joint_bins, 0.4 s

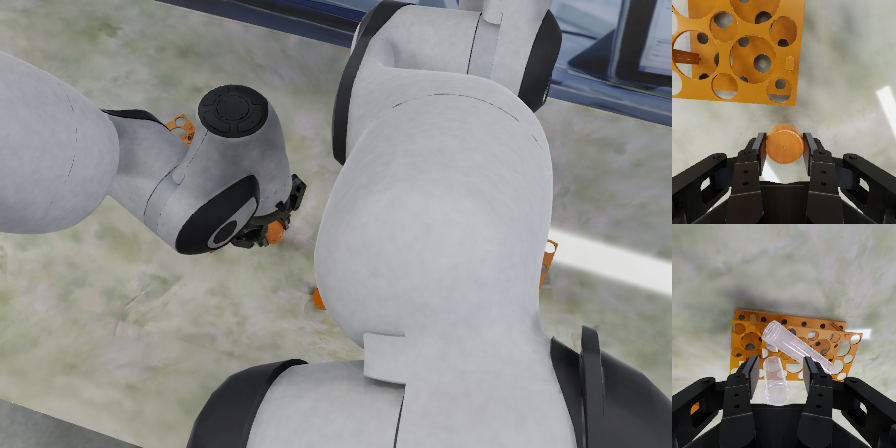R joints 54 30 -46 -107 15 116 -43, 571 -120 164, -18 -16 -97, 1 -99 16, 40. L joints 15 17 -22 -145 16 161 -127, 451 143 44, 1 -1 -100, 87 -49 1, 32. Camera 172 -50 872, 36 12 -93, 31 -95 0

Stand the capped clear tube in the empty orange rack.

115 138 144 141 116 116 80 120 128 128 128 128 128 128 128 0
